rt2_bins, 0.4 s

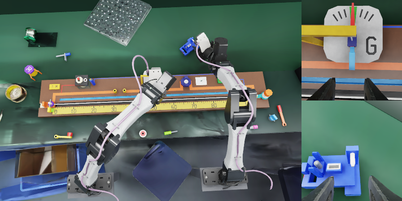R 652 -245 73, 77 36 -52, 53 -82 22, 37. L 417 -3 117, 49 2 -87, 0 -100 -3, 29. Camera 81 24 1084, 27 -1 -96, -5 -100 0

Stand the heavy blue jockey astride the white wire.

0 128 128 128 128 127 128 152 128 128 128 128 128 128 171
